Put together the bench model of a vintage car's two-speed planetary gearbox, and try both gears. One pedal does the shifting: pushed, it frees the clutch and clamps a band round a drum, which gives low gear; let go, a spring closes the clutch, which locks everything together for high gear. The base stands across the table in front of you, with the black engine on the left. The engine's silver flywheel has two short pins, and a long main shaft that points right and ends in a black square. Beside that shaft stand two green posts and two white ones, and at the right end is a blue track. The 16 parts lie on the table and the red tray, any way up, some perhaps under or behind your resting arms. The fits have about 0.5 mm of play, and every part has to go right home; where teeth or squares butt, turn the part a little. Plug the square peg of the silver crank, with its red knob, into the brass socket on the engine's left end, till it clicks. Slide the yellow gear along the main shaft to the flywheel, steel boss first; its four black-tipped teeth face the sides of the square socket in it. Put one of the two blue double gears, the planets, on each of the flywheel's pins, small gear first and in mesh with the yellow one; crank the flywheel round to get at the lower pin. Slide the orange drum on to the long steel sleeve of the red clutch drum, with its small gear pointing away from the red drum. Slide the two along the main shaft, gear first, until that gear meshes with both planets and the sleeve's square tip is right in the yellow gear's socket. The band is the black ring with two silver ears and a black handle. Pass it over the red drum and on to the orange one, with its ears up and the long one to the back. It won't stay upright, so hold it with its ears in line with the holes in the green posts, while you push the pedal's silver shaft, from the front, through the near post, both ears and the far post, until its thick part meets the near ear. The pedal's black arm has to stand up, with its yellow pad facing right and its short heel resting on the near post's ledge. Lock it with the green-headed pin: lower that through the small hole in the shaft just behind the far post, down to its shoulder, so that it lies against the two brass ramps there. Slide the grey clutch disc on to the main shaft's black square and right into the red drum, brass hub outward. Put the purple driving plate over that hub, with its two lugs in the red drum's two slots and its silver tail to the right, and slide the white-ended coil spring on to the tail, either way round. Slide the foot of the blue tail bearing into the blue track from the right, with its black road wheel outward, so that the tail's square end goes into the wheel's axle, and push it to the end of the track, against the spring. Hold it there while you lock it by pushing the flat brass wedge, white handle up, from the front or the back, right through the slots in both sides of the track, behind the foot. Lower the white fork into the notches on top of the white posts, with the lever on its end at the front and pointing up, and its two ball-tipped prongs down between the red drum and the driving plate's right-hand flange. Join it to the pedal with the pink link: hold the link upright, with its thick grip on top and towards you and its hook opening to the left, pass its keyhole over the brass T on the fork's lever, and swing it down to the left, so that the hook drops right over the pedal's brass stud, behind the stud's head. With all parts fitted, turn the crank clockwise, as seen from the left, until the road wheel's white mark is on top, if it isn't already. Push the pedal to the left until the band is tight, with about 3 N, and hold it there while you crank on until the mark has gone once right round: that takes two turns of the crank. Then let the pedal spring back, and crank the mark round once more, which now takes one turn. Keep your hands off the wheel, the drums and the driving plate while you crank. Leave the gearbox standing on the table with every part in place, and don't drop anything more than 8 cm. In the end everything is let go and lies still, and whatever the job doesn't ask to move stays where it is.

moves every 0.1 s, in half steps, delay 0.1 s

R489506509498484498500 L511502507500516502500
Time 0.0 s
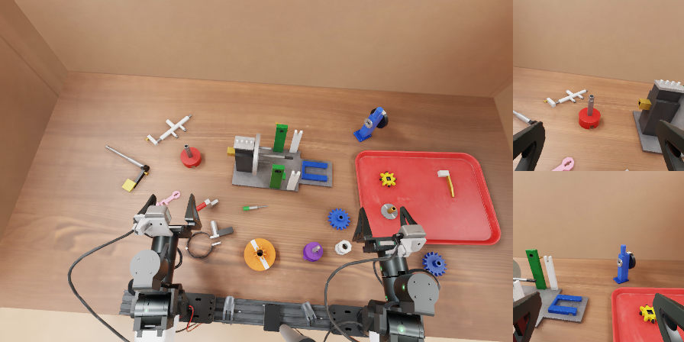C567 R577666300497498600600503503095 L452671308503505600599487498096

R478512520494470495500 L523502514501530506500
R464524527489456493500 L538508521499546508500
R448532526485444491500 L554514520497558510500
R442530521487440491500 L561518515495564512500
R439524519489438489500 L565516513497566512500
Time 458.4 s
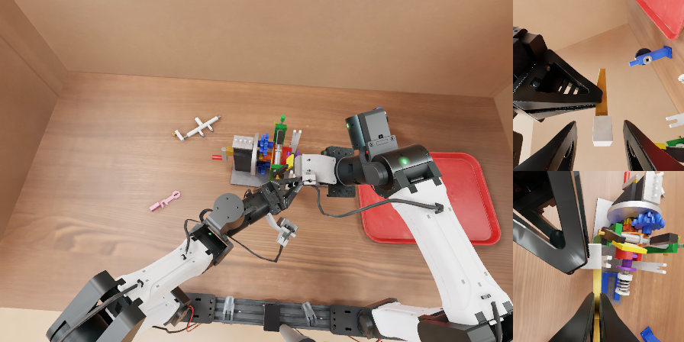C567 R535658316457586528499469595006 L528657312585501553482595527041

hold
hold
hold
L500500500500502500460
L500500500500502500460
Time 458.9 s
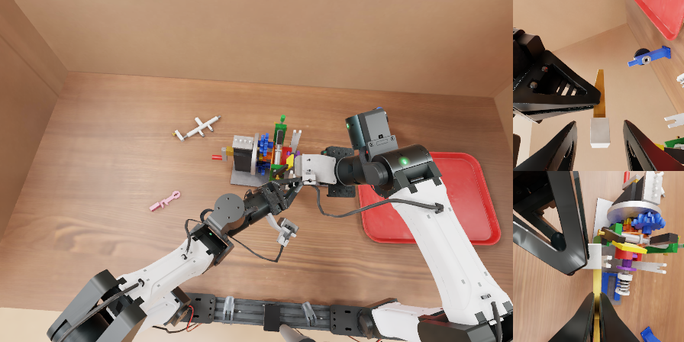C567 R535658316457586528499469595006 L528657312585501553482595527028

L500500500500500500485
L498500500500500500487
L498500500500500500487
L498500500500500500487
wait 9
R500500500500500498518
R500500500500500498518
R502500500500500500513
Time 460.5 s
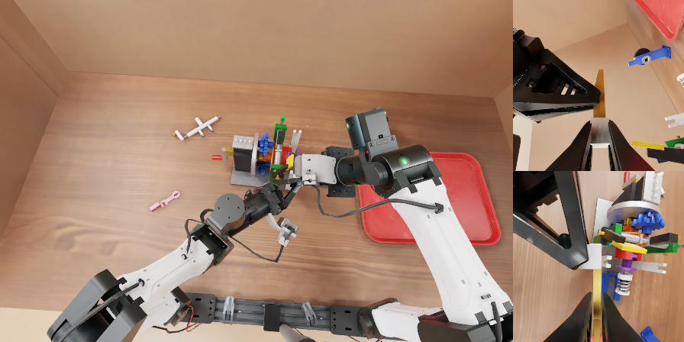C567 R535658316457586528499469595016 L528657312585501553482595527014

hold
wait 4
R506488498
R512476495
R523450488
R533422491504502502500
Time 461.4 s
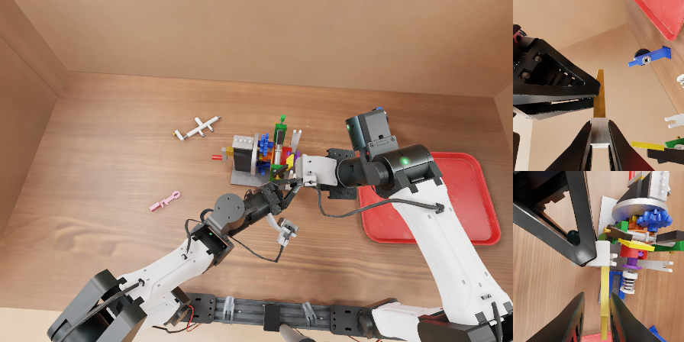C567 R536658314458587525499472596022 L528657312585501553482595527014

R544440520507510507500 L504508504488498497490
R550470548507518511500 L509514507477496494490
R551498554501520512500 L511518511471494492490
R545510560497522512527 L515518515469490493490
R544518567495524512527 L516518519467488491490
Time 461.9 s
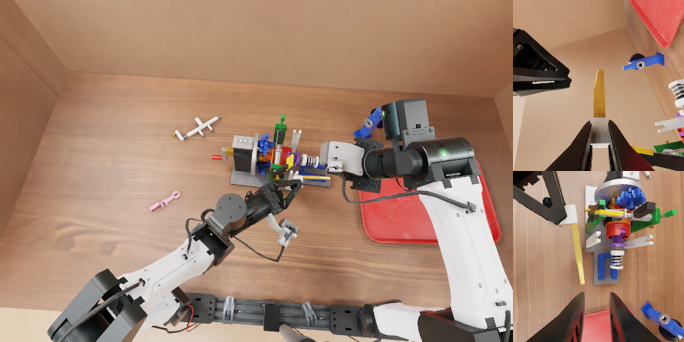C567 R548651318460586531512471595029 L529660312585505553484597517014

R544520569495526514513 L516512523467486489490
R546518570495528514500 L516510523467486487490
R548518570495530516500 L518512521467486489490
R548516570495530516500 L518512521469486489490
R548518570495530516500 L518510521469484487490
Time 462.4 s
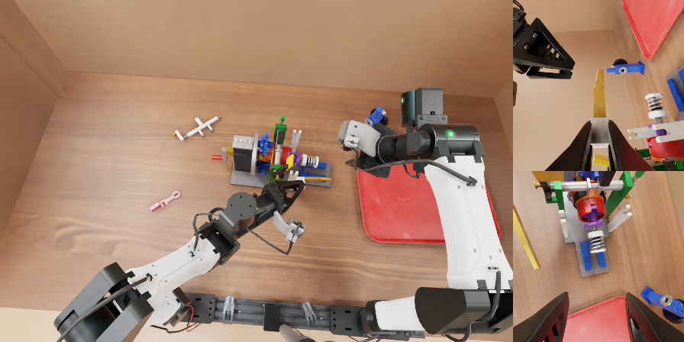C567 R559657331462585536532476592049 L531665313582513556488599495014

R548518572495530516500 L516512521469482487490
R548518570495530516500 L516514521469482489490
R550520570495532516500 L516514521469482489490
R552520572495532516500 L516512519469482487490
R550520572495532514500 L516512519469482487490
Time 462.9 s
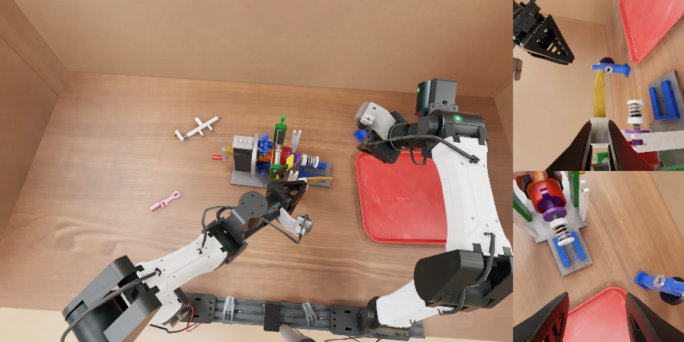C567 R571662343464584541552481583049 L533669314578520559495596474014

R552522572495532514500 L515514517469480487490
R554522572497532514500 L515516517471480486490
R556522572497534514500 L515516517471480486490
R556524572495534514500 L515516517471478488490
R556526574495534514500 L515516515471478488490
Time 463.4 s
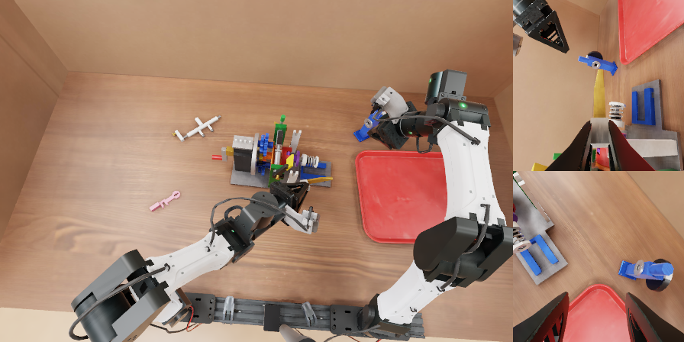C567 R582667356468583546569487571049 L535674315574528562504589454014

R558528573495534514500 L515514515473478486490
R562530571495536514500 L515514515473476486490
R564530571495536514500 L513518515473474486490
R564530569495536512500 L513516513475474486490
R544524544495526508500 L513520513471470484490
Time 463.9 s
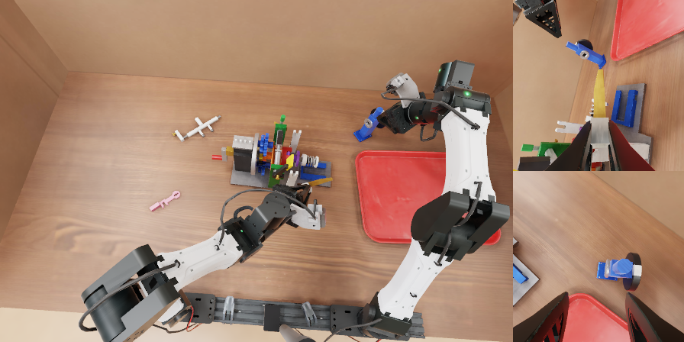C567 R593672370472582550583495555049 L537679315568535564516578440014

R524518522495516506500 L515524513467468485490
R511508509496508502500 L515526511466464483490
R509504509 L515526511466460479490
R509508507 L513526509468458479490
R509512507 L511528509468454479490
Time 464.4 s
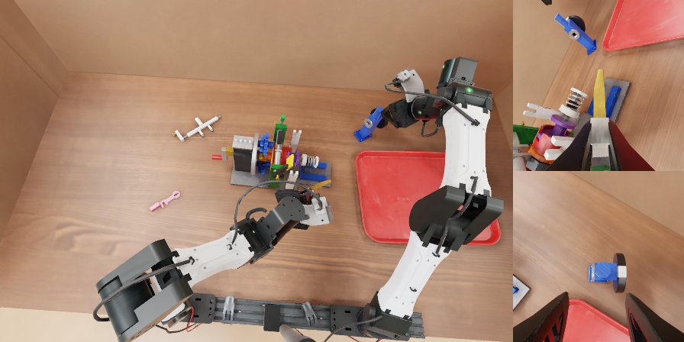C567 R596673373473582551587498549049 L539685315560544566531563429014

R506512505 L511526509472452478490
R506508503 L511524507474452476490
R504504502 L507524507476450476490
L504524506478448476490
L504522504482448475490
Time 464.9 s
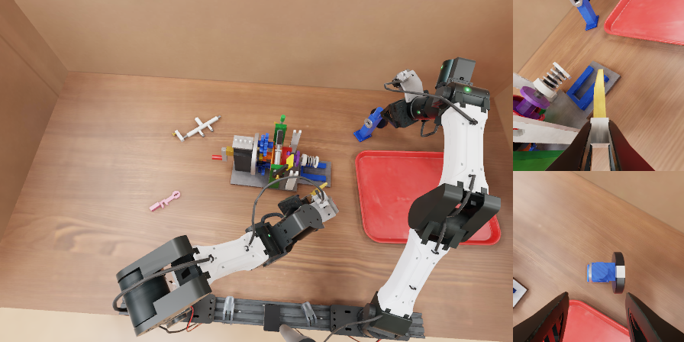C567 R597675374474582550588499548049 L541692313548553570555543429014

L506520501484446475490
L504518502488446475490
L504516502490444473490
L500516500494444472490
L500514498498444472490
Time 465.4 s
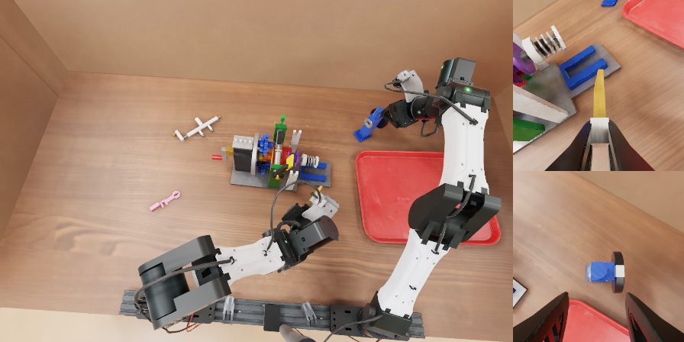C567 R597675374474582551588499547049 L542699310533558574581524446014

L500506502502458478490
L500502502504460480490
L498500502506462481490
L502502500506462481490
L500504498508464481490
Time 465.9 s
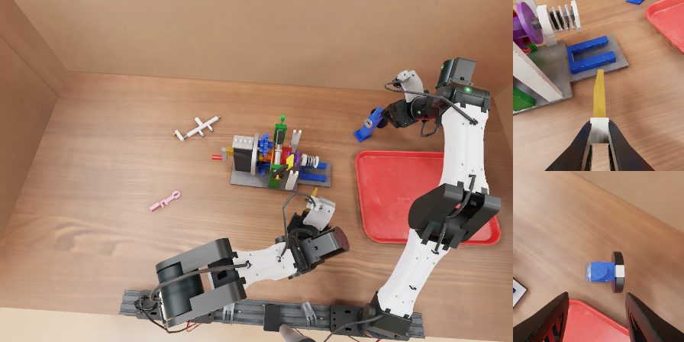C567 R597675374474582551588499547049 L543701308522557579594510466014

L500502498510464481490
L500500496512464481490
L500498500513472487490
L499494506511480491490
L497492508510488497490
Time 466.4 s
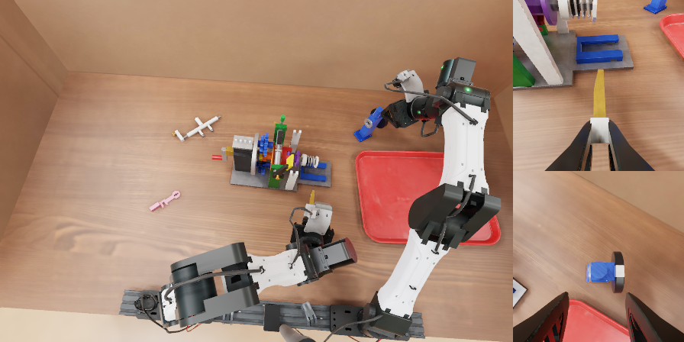C567 R597675374474582551588499547049 L543703305515554583599499483014

L499494508508492503490
L501496508508494505490
L501496508508494505490
L498498504506496505490
L498500502504498504490
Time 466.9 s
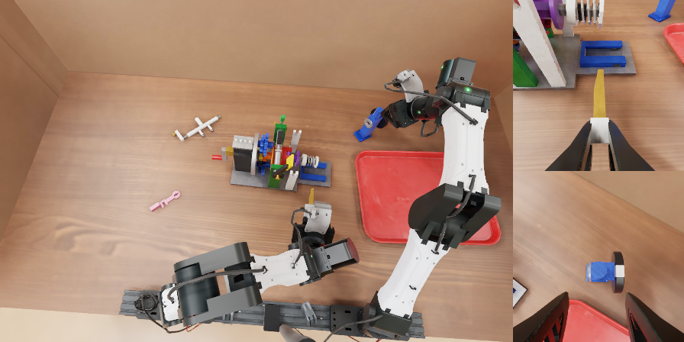C567 R597675374474582551588499547049 L543702306512552585599498487014

hold
hold
hold
hold
hold
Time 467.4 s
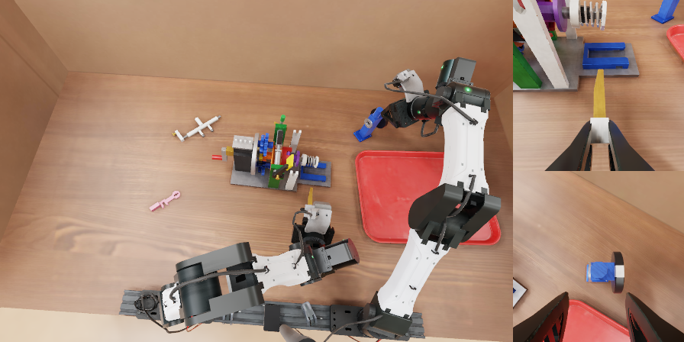C567 R597675374474582551588499547049 L542702307510550586599500488014

R490520501496498502495
R482540504492496503495
R482542502490496503500
R481550510492498503500
R477546516
R475536514
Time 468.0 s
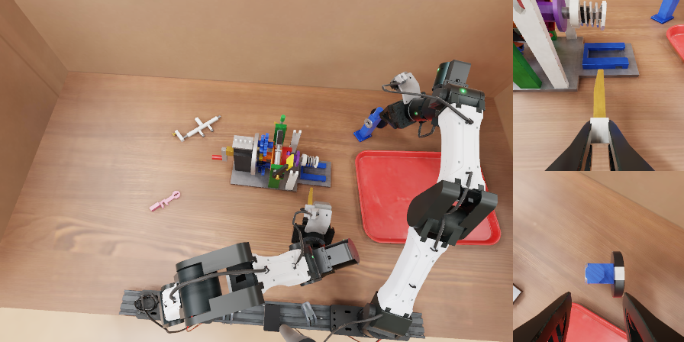C567 R598679376474582550588499547044 L543702307510550586599500488014

R473542508492498503500
R477544510494498502500
R483536509
R482532504494498502500
R480534502492498503500
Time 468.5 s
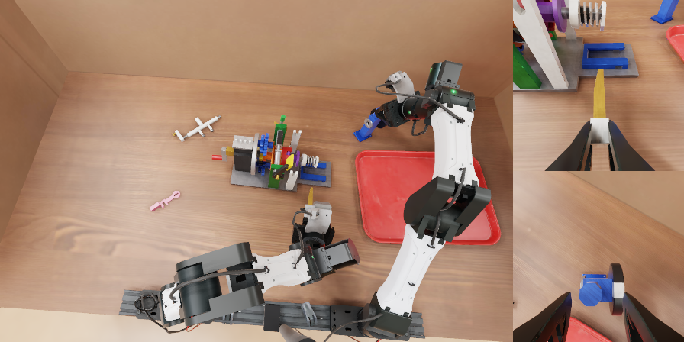C567 R596683380474582552588498548044 L543702307511550586599500488014

R478534506494498502500
R476530506
R481520508498500500500
R484514505
R486518499
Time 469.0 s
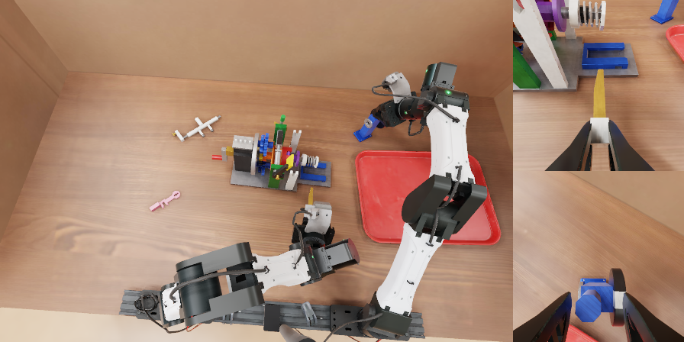C567 R595685381473581552588498548044 L543702307511550586599499488014

R486516499
R486512497
R486510497
R486510497
R486510497
R488510497
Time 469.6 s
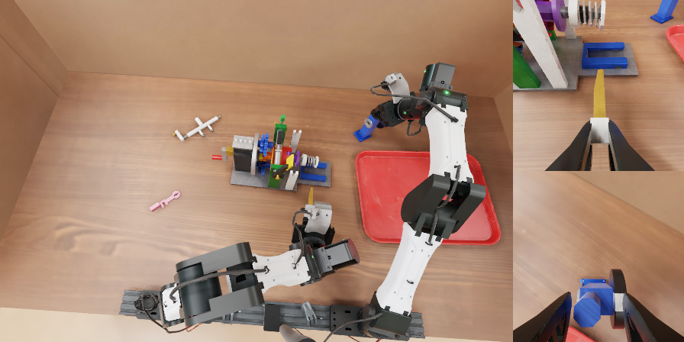C567 R595686382474582551588499548044 L543702307511550586599500488014

R492506499
R498502498
hold
hold
hold
R500498500502500500462
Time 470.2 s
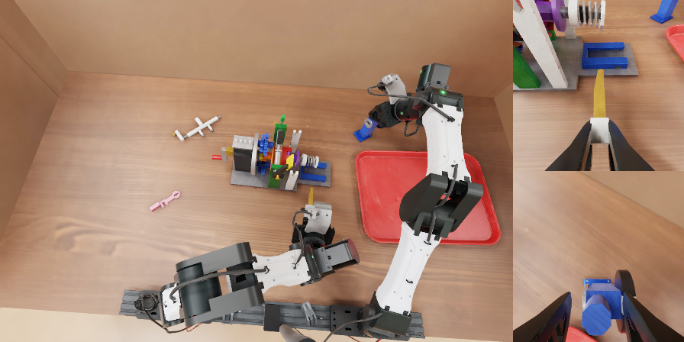C567 R594687381473582550588500548044 L543702307511550586599500488014

R500498500502500500462
R500500500502500500484
R500500500502500500489
R500500498500500500489
R498500496500500502489
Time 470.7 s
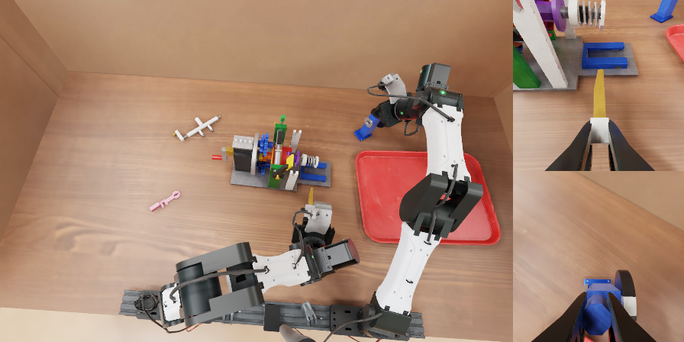C567 R594687382474582551588499548018 L543702307511550586599500488014

R498500496
R498500496
R498500496
R498500496
hold
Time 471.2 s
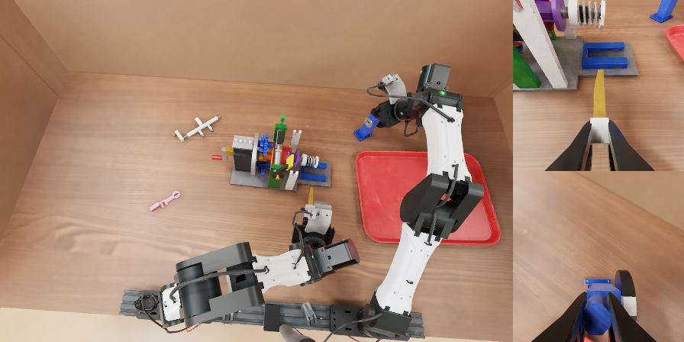C567 R594687382473582551588499548018 L543702307511550586599500488014

hold
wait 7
R496484494
R491466487
R482446473
R475424462502504500490
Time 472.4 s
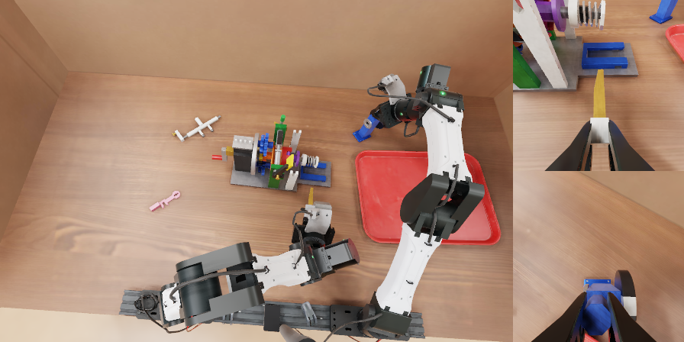C567 R593687380472583549588501548018 L543702307511550586599500488014

R466422449506516499490
R457422441510526497490
R466428459512524497490
R470442456510530499490
R474460452508538499490
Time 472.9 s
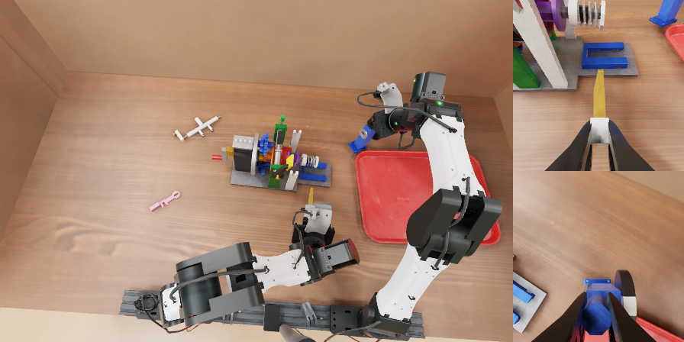C567 R586682368476584549591502541018 L543702307511550586599500488014

R480470457504532500490
R476464456508536499490
R476460454512540497490
R481462459508536497490
R479458460510538499490
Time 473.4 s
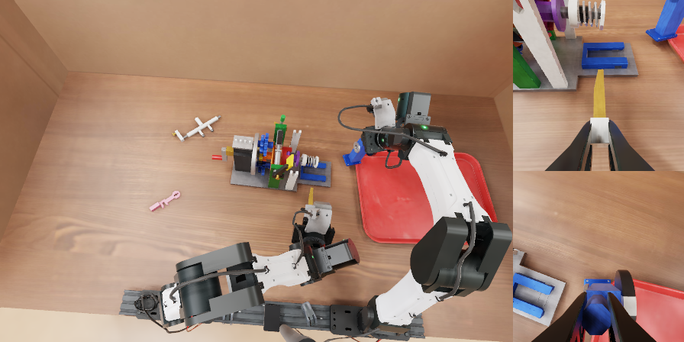C567 R579682355488585552598501521018 L543702307511550586599500488014

R480466456510542499490
R487468461508538497490
R486466471512536497490
R488470479512534497490
R486476475510532497490
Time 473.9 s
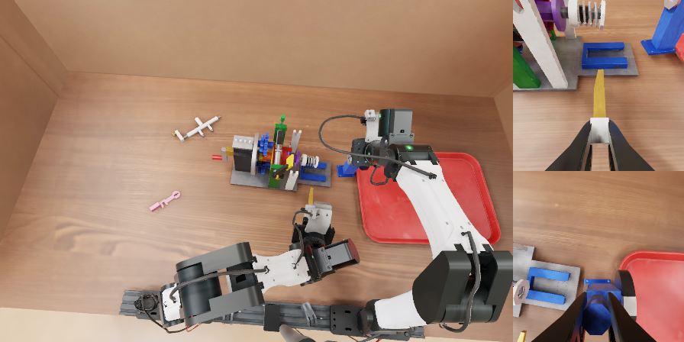C567 R574682345499585552600500502018 L543702307511550586599500488014

R493472491512524499490
R498474502514518499490
R499478510514514497490
R493482511512510497490
R491482511510506497490
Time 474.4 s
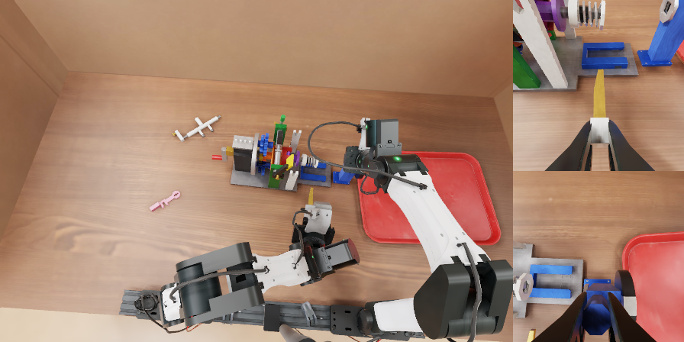C567 R571684340504585552600500492018 L543702307511550586599500488014

R493482515512506499490
R493482515512504497490
R491486515510504497490
R491490513508504497490
R491490513508504499490
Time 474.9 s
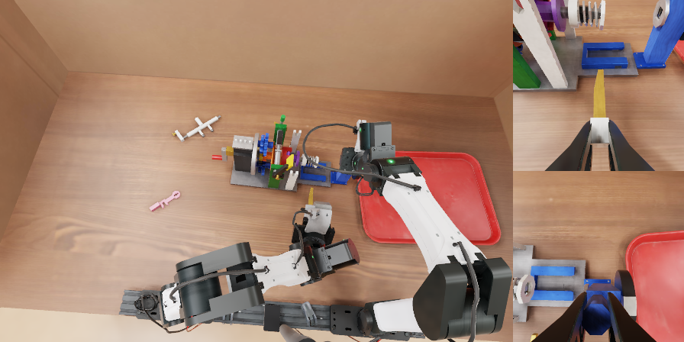C567 R569685341506584553599499490018 L543702307511550586599500488014

R493488511506502499490
R493488511
R493488511
R493490511
R493488511
R493490511
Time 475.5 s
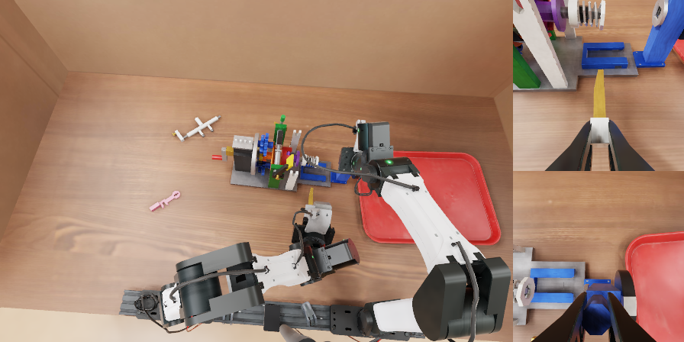C567 R569685341507584554599498489018 L543702307511550586599500488014

R495490508
R495490508
R499492508
R499492508
R499492506
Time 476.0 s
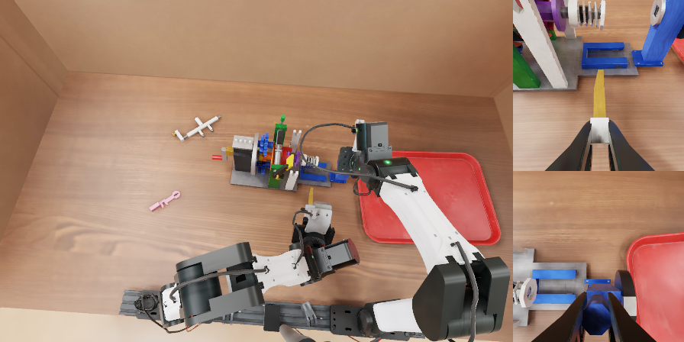C567 R568685341507583555599499489018 L543702307511550586599500488014

R501492506
R501492506
R501492506
R500494504
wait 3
R498502502
R496502502
R494506502
R492508503
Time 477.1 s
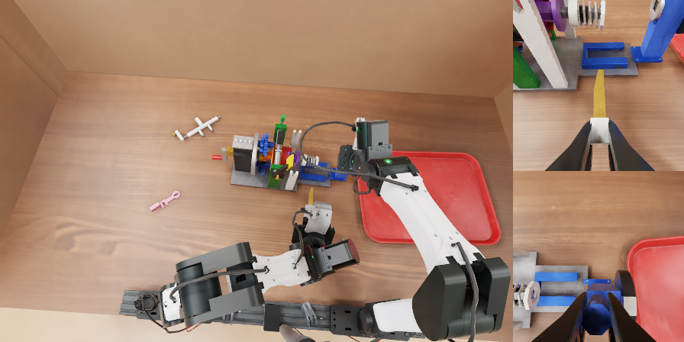C567 R568684342507583556599499489018 L543702307511550586599500488014

R492508501
R492508501
R492508501500500500490
R492510503
R496510500
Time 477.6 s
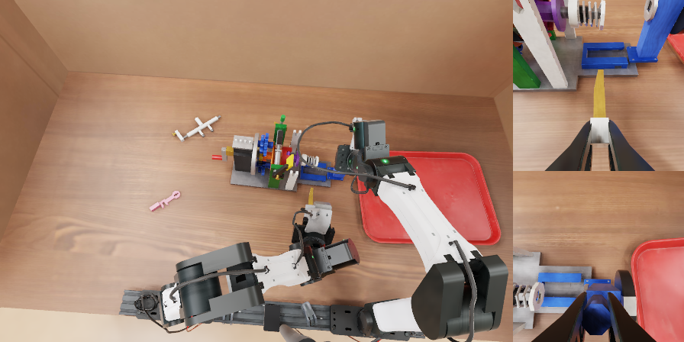C567 R566684343506582557599499490018 L543702307511550586599500488014

R500512496
R500510496
R500510496
R502508496
R504508496
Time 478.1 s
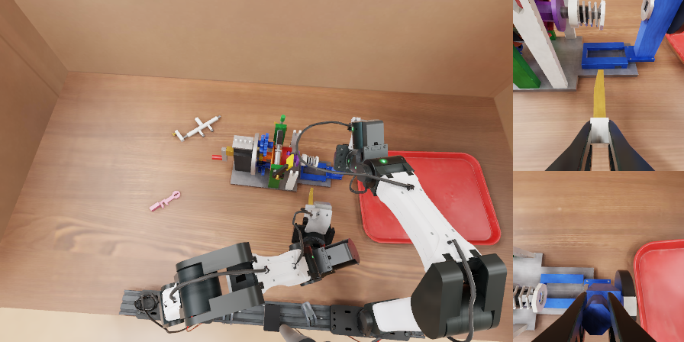C567 R566684343506582557599500490018 L543702307511550586599500488014

R504506496
R504506496
R504508496
R504506496
R504506496
R502506496
R502506496
R502506496
R500506498
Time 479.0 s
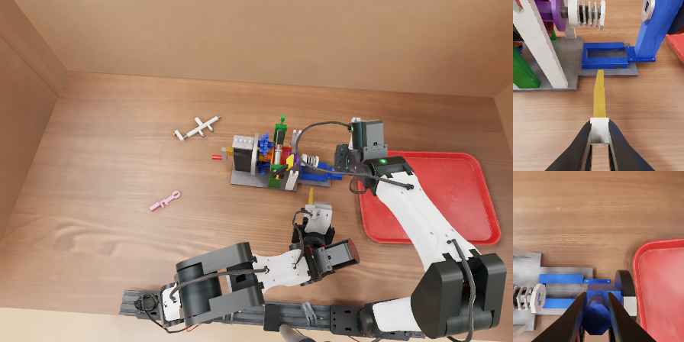C567 R566684343507582557599499489018 L543702307511550586599500488014

R500504498
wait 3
R498502500
R494502501
R492502501
R492502501
R492500501
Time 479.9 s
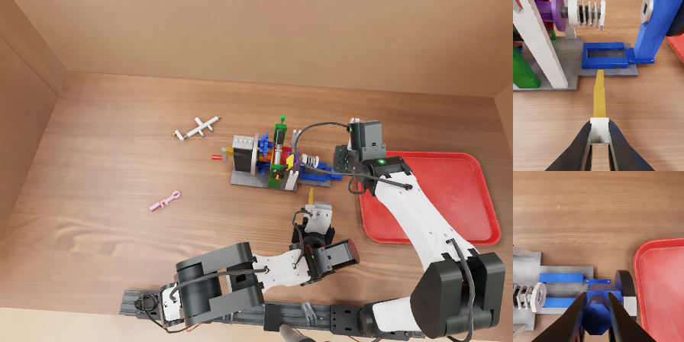C567 R565685343507582556599499489018 L543702307511550586599500488014

R492502501
R492500503
R492500503
R492500503
R492500503
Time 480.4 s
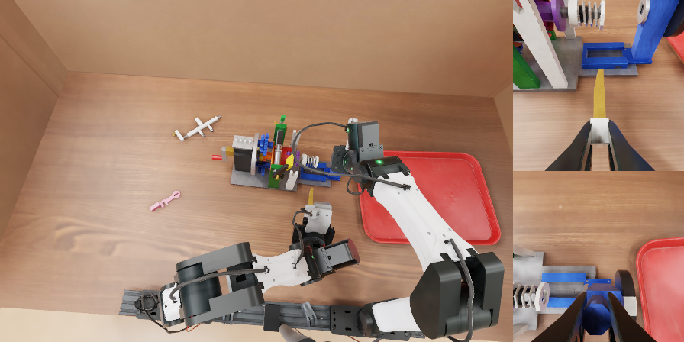C567 R564685343507582557599499489018 L543702307511550586599500488014

R490500505
R490500505
R492500505
R492502505
R494502504
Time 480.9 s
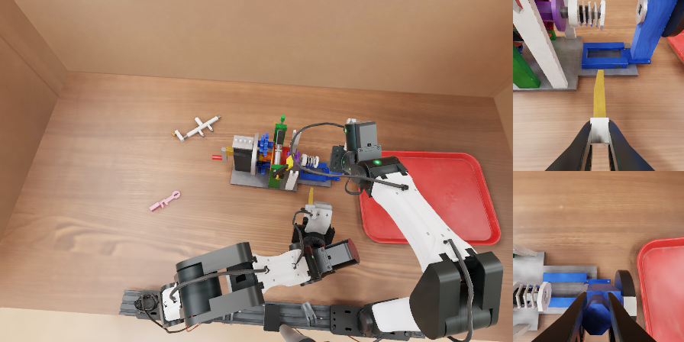C567 R564685343508582557599498489018 L543702307511550586599500488014

R494502504
R494500504
R494500504
hold
hold
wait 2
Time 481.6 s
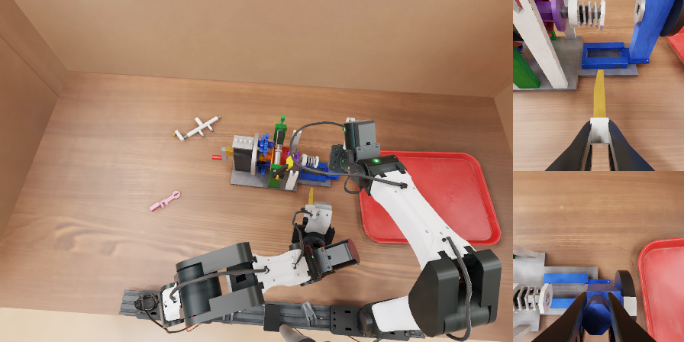C567 R563685343508582556599498489018 L543702307511550586599500488014

R492500501
R488500501
R484500501500498502490
R480500502
R478500502
R474500502
R472500502501498506490
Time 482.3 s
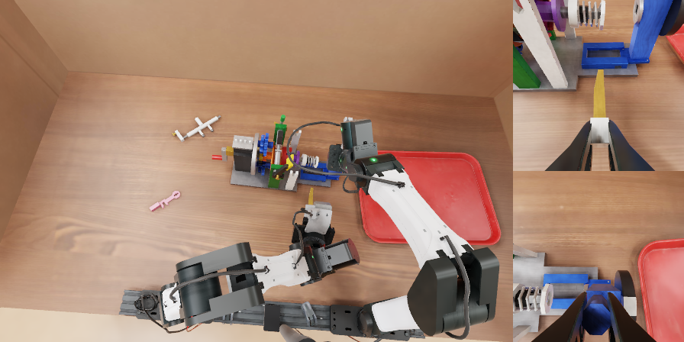C567 R562685343510582556599496489018 L543702307511550586599500488014

R468500503501498508490
R466500503501498510490
R462500503501498512490
R460500503501496512490
R456500504501496514490
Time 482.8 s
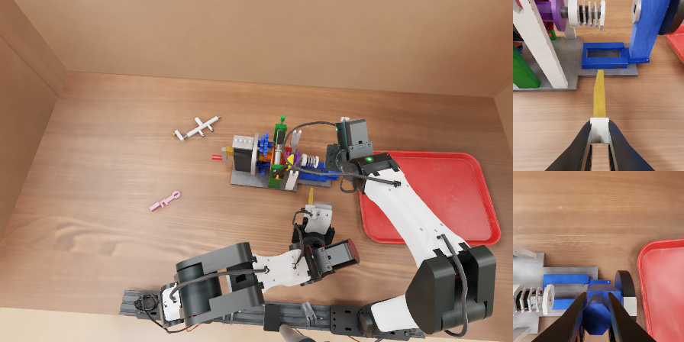C567 R562685343513582556599493488018 L543702307511550586599500488014

R454500504501496516490
R450502504501496516490
R446502505502494518490
R444502505502494520490
R446502505500494522490
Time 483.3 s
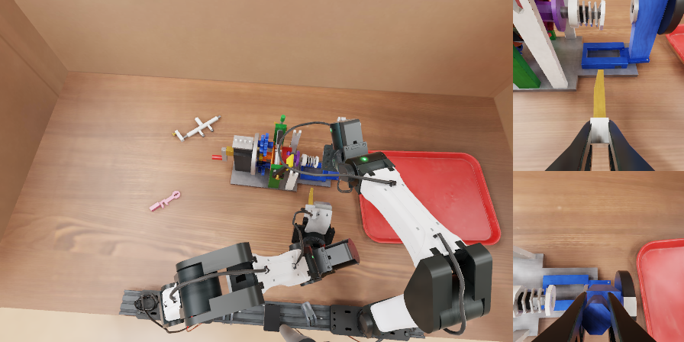C567 R560684343515581556599491487018 L543702307511550586599500488014

R456502504500494520490
R470500501499496516490
R470500501499496516490
R470500501499496516490
R470500501499496516490
R470500501499496516490
R470500501499496516490
R470500501499496516490
R470500501499496516490
R472500500499496516490
R474500498499496516490
R476498498499496516490
R478498496499494516490
R478498496499494516490
R479498494497494516490
R481496492497494516490
R481496492497494516490
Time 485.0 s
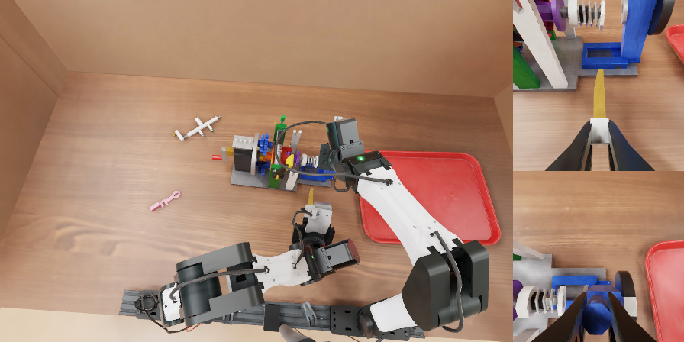C567 R558685344513582556599493487018 L543702307511550586599500488014

R481496492497494514490
R481496492499494514490
R481496492499494514490
R481496492499494514490
R481496492499494514490
R481496492499494514490
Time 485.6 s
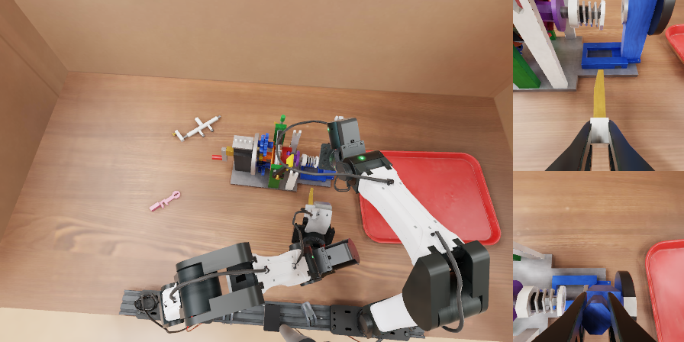C567 R558685344512582556599494487018 L543702307511550586599500488014

R479496492499494512490
R479496492499494512490
R479496492499494512490
R479496492499494512490
R481496492499494512490
R479496492499494510490
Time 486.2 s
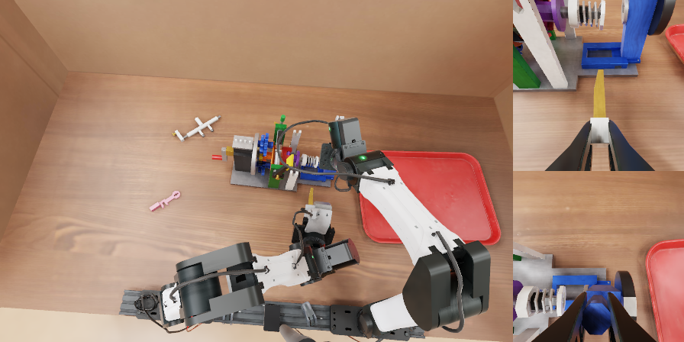C567 R558685344511582556599495487018 L543702307511550586599500488014

R479496492499494510490
R481496494499494508490
R502496496
R502496498
R502496498
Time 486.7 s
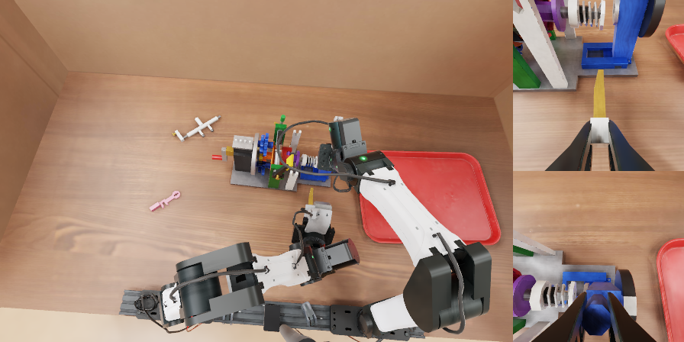C567 R555685343505583556600500490018 L543702307511550586599500488014

R502496498
R502496498
R502496498
R500496498
R496496498
R492496501
R490496501
R486496501
R484496503
R480496504
R478496506504502500490
R476496506
R474498506
R472498506
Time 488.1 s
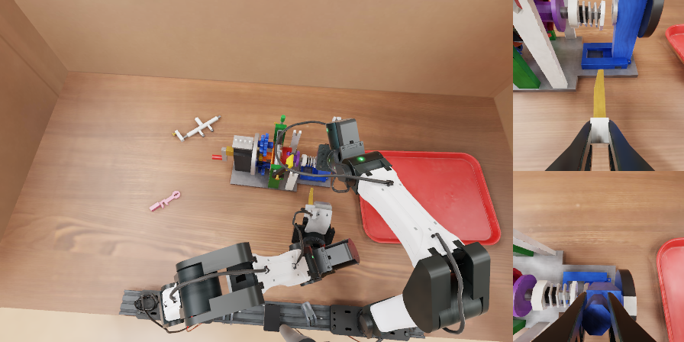C567 R555685343507583556599499489018 L543702307511550586599500488014

R469498509
R467498509
R465498509
R465498511
R465498511
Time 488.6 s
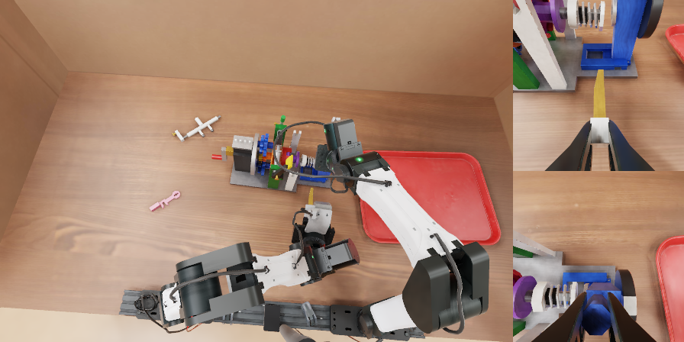C567 R554685343508583556599499487018 L543702307511550586599500488014

R465498511
R467498513
R467498513
R465498513
R465498513
R465498513
R465498513502496504490
R467498513
R469496517
R471494518504496504490
R474490522506498503490
R476488526508498503490
R478486528508500503490
R481484532510500503490
R481484532510500503490
R481486532510500503490
R481484532510500503490
R481484532510500503490
R481484532510500503490
R481486532510500503490
R481484532510500503490
R481486532510500501490
R481484534510500503490
R481484538512502503490
R481484540512502503490
R481484542512504505490
R482484544514504505490
R482484548514504505490
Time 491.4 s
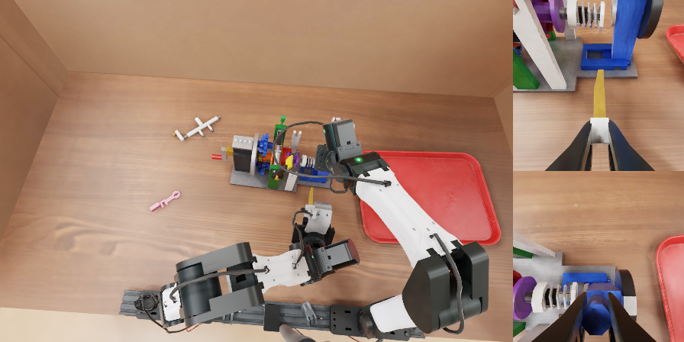C567 R553685343508582556599500487018 L543702307511550586599500488014

R494484545514506499490
R508484542512510497490
R509484541512510497490
R509484541512510497490
R509484541512510497490
